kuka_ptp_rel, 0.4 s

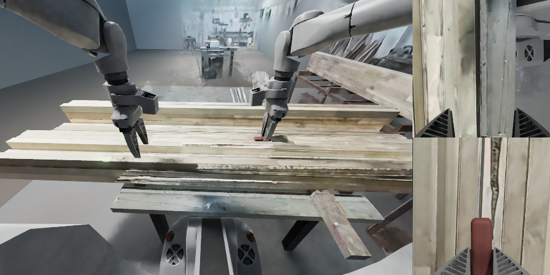R joints 39 -38 -132 -92 41 -37 66, 293 -226 998, 0 0 -100, 100 0 0, 22. L joints -63 45 154 -115 -49 34 -57, 197 265 1016, 0 -1 -100, -100 4 0, 66. Base. Camera -229 25 1377, 81 0 -59, 0 -100 0

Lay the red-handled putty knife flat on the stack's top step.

R: PTP_REL {A1 -1.62, A2 1.57, A3 -3.28, A4 9.22, A5 0.53, A6 6.30, A7 1.01}
R: GRIP(0.0)
L: GRIP(68.5)
